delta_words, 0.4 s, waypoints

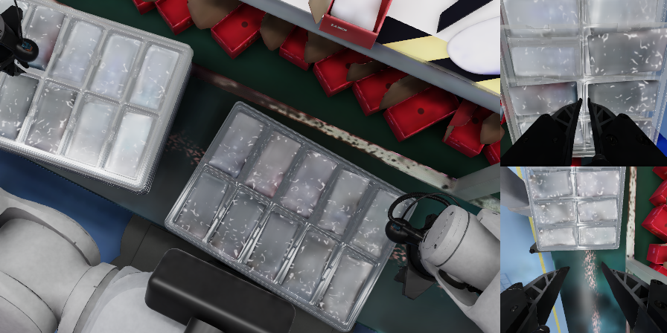R 267 926 17, 0 100 0, 50 0 86, 60. L -424 980 363, 0 100 -1, -32 -1 -95, 15. Camera 1125, 0 98 17, 100 0 0

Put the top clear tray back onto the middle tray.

R left 1 near 1 close 1 L down 18 near 2 tipaway 0 close 15
